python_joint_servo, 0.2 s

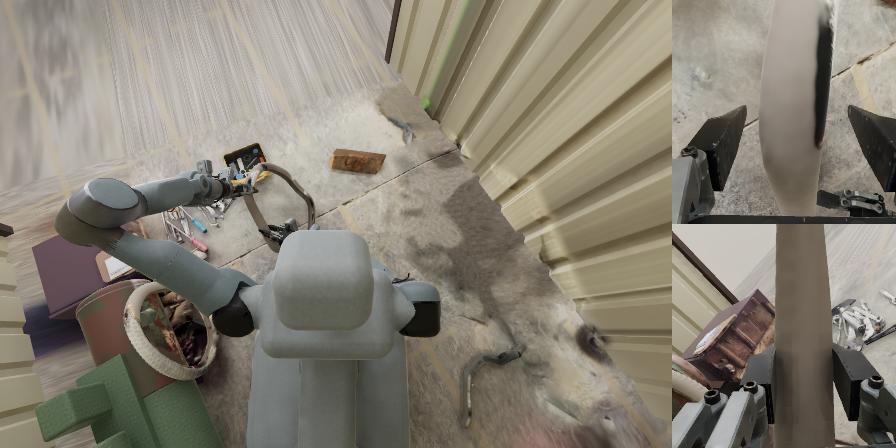R joints -55 75 -30 92 47 -7 -8, 327 274 293, 35 92 -17, 73 -38 -57, 33. L joints 98 47 -19 -107 -148 17 13, 444 319 371, 32 -34 -88, 6 -92 38, 66. Camera -47 -21 1514, 31 1 -95, 2 -100 0
right.servo_j([-0.956, 1.309, -0.531, 1.601, 0.817, -0.122, -0.144])
right.gripper.move(0.033)
left.servo_j([1.711, 0.816, -0.336, -1.876, -2.580, 0.289, 0.226])
left.gripper.move(0.066)

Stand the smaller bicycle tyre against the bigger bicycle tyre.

right.gripper.move(0.000)
left.servo_j([1.732, 0.799, -0.363, -1.870, -2.576, 0.288, 0.204])
left.gripper.move(0.062)
